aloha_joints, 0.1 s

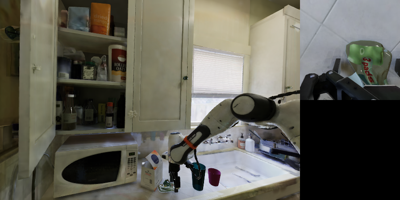R joints -29 38 25 -107 -24 140 -54, 629 -60 188, 0 0 -100, -90 44 0, 88. Camera 87 496 743, 84 -55 -1, -55 -84 3
[-0.513, 0.658, 0.440, -1.870, -0.425, 2.451, -0.947, 0.99]

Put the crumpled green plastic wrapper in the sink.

[-0.517, 0.649, 0.443, -1.881, -0.423, 2.453, -0.948, 0.55]
